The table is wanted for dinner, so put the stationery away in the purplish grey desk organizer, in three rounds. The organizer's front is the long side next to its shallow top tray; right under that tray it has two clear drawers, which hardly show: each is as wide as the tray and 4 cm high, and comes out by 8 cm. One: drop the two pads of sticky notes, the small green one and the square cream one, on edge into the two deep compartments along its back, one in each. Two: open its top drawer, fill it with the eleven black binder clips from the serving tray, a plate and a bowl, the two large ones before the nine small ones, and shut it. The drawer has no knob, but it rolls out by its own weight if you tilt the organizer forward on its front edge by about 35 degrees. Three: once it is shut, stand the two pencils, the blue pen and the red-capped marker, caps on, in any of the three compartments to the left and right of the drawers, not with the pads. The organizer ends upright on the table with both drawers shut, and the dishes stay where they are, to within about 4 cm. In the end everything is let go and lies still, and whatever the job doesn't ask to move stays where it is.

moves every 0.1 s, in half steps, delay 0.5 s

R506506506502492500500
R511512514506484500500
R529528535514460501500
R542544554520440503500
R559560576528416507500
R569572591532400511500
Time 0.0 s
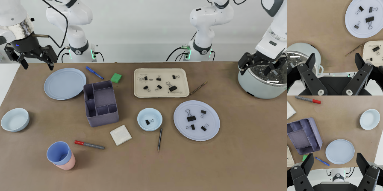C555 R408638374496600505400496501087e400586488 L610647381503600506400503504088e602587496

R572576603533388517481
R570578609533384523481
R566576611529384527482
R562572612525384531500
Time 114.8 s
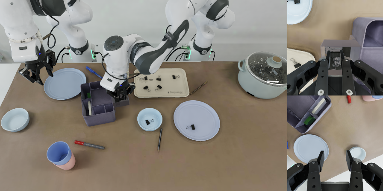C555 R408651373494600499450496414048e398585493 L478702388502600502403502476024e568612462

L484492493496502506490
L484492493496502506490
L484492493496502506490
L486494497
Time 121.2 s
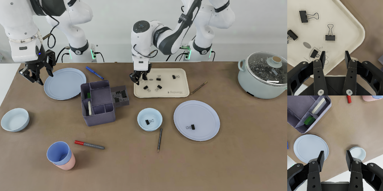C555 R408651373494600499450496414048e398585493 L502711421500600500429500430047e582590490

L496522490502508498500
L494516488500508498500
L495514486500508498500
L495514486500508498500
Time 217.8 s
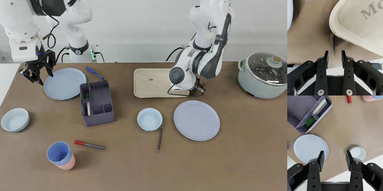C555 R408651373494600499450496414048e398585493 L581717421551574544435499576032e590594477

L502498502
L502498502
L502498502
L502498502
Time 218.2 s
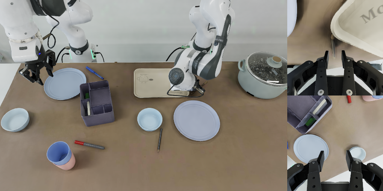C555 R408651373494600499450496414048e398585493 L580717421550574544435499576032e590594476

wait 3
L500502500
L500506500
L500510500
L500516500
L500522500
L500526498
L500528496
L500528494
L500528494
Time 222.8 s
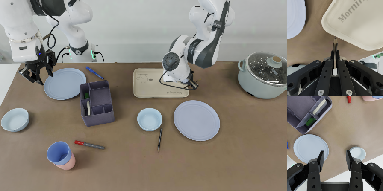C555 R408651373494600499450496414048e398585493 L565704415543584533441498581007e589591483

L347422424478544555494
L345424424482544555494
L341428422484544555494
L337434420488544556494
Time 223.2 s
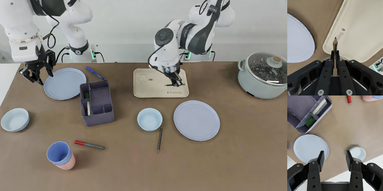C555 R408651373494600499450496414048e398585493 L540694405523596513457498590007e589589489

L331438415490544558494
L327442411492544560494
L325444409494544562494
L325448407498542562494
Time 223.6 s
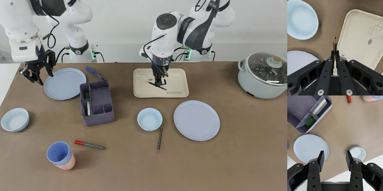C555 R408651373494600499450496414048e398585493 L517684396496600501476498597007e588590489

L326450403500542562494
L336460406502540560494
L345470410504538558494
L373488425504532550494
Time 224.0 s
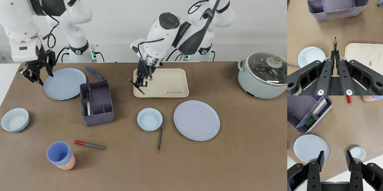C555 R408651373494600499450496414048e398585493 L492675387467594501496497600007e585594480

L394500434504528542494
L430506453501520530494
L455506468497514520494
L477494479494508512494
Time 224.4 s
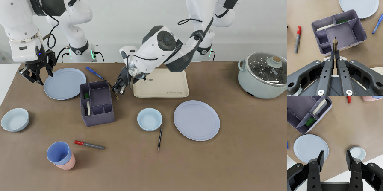C555 R408651373494600499450496414048e398585493 L468671377443581511515497599007e581605463

L490480488494508508494
L496470492492506506494
L498470494492506506494
L498492494492506506494
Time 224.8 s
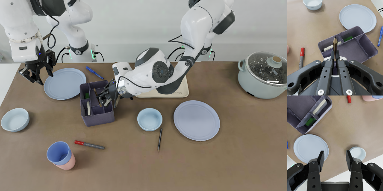C555 R408651373494600499450496414048e398585493 L454675369431569521526496597007e575622449

L500514496494506504494
L500540496494504504494
L500566496496504504494
L500582494496502504494
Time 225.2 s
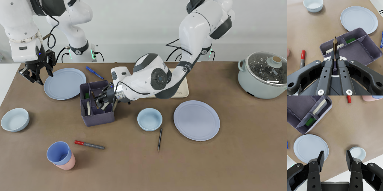C555 R408651373494600499450496414048e398585493 L452676368430568522527496596007e573626447

L502586494496502504494
L504570492494500504494
L504552494494500504494
L506524494494500502494
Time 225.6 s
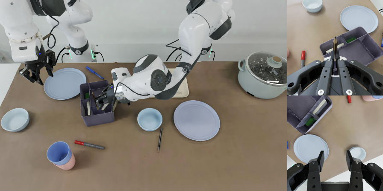C555 R408651373494600499450496414048e398585493 L452679368430567523528497596007e573627447

L508506496494502502494
L508494494494502502494
L508492494494502502494
L508492494494502502494
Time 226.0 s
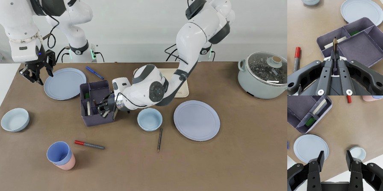C555 R408651373494600499450496414048e398585493 L451692368430567523529497596007e573631445

L508492494494502502494
L508492494
L506492498
L504494502
L502496504
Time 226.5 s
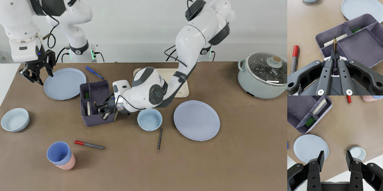C555 R408651373494600499450496414048e398585493 L451695368429567523529497596007e573632444

L500498506
L500500506
hold
hold
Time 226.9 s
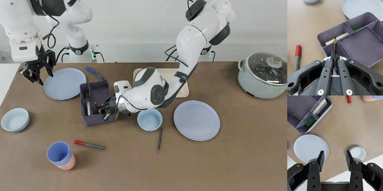C555 R408651373494600499450496414048e398585493 L452694367429567522529499596007e573631444

hold
hold
hold
hold
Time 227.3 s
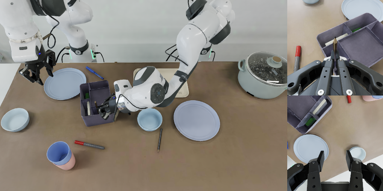C555 R408651373494600499450496414048e398585493 L452694368429567522530500596007e574631445

hold
L500500498500498500515
L500500498500498500515
L502502498500498500515
hold
L508486498
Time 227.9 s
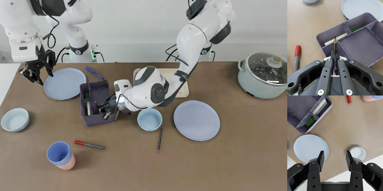C555 R408651373494600499450496414048e398585493 L452694368429567522529500596007e574630445

L512470496
L526440493
L536416493
L556430500499510486500
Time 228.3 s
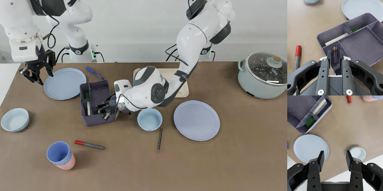C555 R408651373494600499450496414048e398585493 L452694367429567522529500596022e574630445

L572452505495516474500
L594490506488524455500
L610518500480530441500
L620534499473534433533
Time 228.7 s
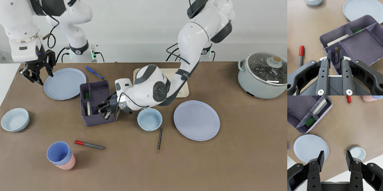C555 R408651373494600499450496414048e398585493 L453689366428566520528501596022e575628445

L622538497465536431533
L624536497459540432531
L628534499455542432517
L638534503451542434500
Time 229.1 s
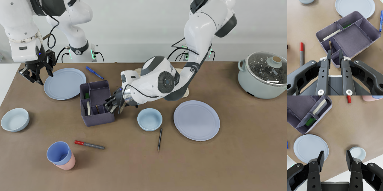C555 R408651373494600499450496414048e398585493 L465682368438575524538501592022e577623448

L644534508449542434500
L640528507448540442500
L634524507448538448500
L616518508454532458500
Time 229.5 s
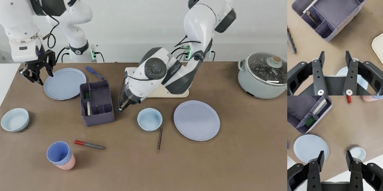C555 R408651373494600499450496414048e398585493 L482687368469593519556502583052e576619451

L600512508459526464500
L574504505469520473500
L552498500475514481500
L528492495482508487500
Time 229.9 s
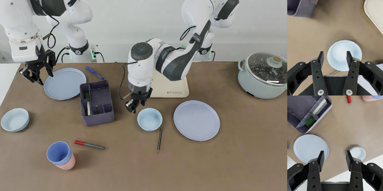C555 R408651373494600499450496414048e398585493 L500693368499600499573501569054e577610460

L512490490486506491500
L505488486488502494500
L499486484490502496500
L499486484490502496500
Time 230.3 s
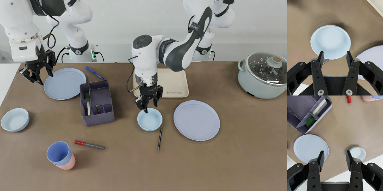C555 R408651373494600499450496414048e398585493 L513697370513597482581500559054e580601469

L499486484490502496500
L498488488492500496500
L496490492
L496494494
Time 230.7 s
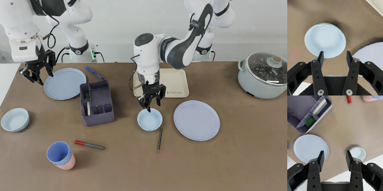C555 R408651373494600499450496414048e398585493 L516697371515597479582499557054e581599472

L498498496
L498500496
L500500496
hold
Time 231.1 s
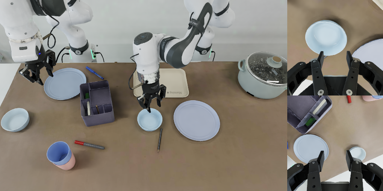C555 R408651373494600499450496414048e398585493 L516696370517595475583500555054e581598472

hold
hold
hold
hold
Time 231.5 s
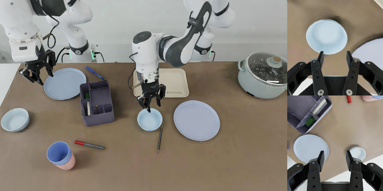C555 R408651373494600499450496414048e398585493 L516695370517595474583500556054e580598473

L498504500
L498504500
L498504500
L498504500
L496504500
L496504500
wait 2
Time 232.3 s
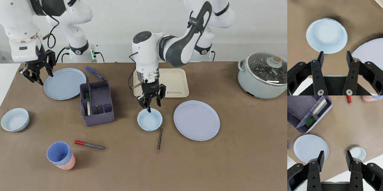C555 R408651373494600499450496414048e398585493 L516695369517595474583500556054e580598473

hold
hold
hold
hold
hold
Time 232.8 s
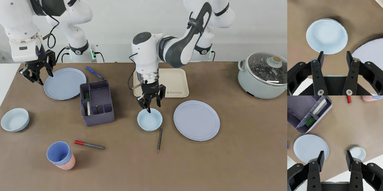C555 R408651373494600499450496414048e398585493 L516696369517595475583500556054e580599472

L509502486
L515506475
L530520443
L543532414
L548556398
L544576392502506502500
L532592405502508502500
L523600421500508502500
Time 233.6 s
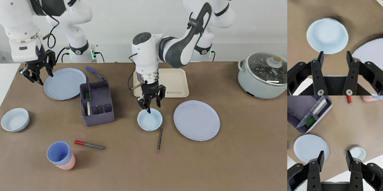C555 R408651373494600499450496414048e398585493 L516696368517595475582500557054e580599471

L510590442500508502500
L504578460498508502500
L499554474498508502500
L499536482498508502500
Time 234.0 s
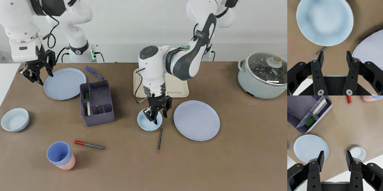C555 R408651373494600499450496414048e398585493 L524703356519595475581499559054e580604464

L498516488498506502500
L498502488496506502500
L500500490496506502500
L500500490496506502500
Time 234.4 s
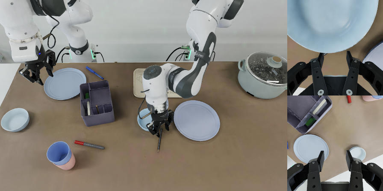C555 R408651373494600499450496414048e398585493 L527718349518595476581499558054e579612456

L500500492
L500500492
L502502494
L502502498
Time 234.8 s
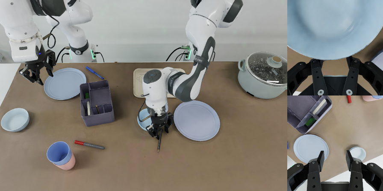C555 R408651373494600499450496414048e398585493 L526721348518595476582499557054e579614454

L502502502500502500460
L502502504502502500460
L500500506502500500460
L500500500500500500500
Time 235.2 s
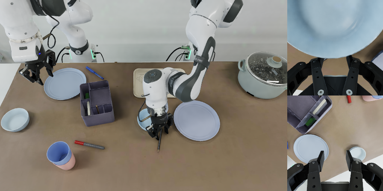C555 R408651373494600499450496414048e398585493 L526720347517595475582500557054e579614454

L500500500500500500517
L500500500500500500522
L500500500500500500521
L500500500500500500507
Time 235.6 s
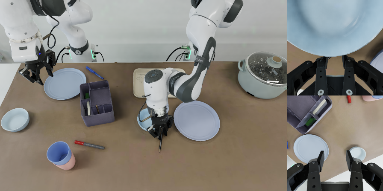C555 R408651373494600499450496414048e398585493 L526720346517595474583501555026e579614454

hold
hold
hold
hold
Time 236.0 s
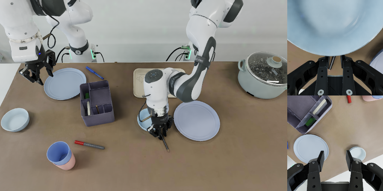C555 R408651373494600499450496414048e398585493 L526720346517595474583501555031e579614454

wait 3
L500500500500500500466
L500500500500500500466
L500500500500500500468
L500500500500500500485
L500500500500500500493
L500500500500500500493
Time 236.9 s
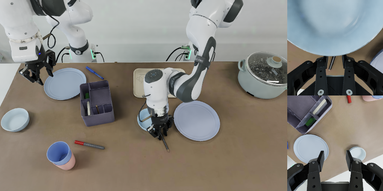C555 R408651373494600499450496414048e398585493 L526720346517595474583501555034e579614454

L500500500500500500493
hold
hold
hold
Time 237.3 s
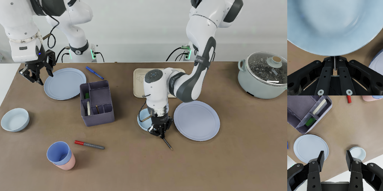C555 R408651373494600499450496414048e398585493 L526720346517595474583501555007e579614454

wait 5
L500484500
L500468500
L494432504504498502493
L488398508508496504493
L459384524525486517493
L433386537539478528493
L406394546552470540493
L388404546558468548493
L374414541560466556493
L367422535560466562493
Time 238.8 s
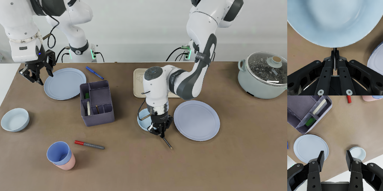C555 R408651373494600499450496414048e398585493 L525713345516595475583501556007e579613455

L365424535557462566493
L365420535557460568493
L366416539555460570493
L370412543553462572493
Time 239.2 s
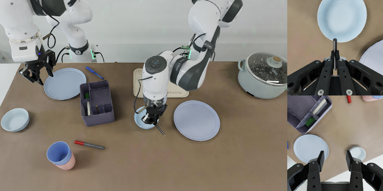C555 R408651373494600499450496414048e398585493 L514696353502600498574500568007e579614454

L372416547549464572493
L376422547545462574493
L386444552539466568493
L400462556536468561493
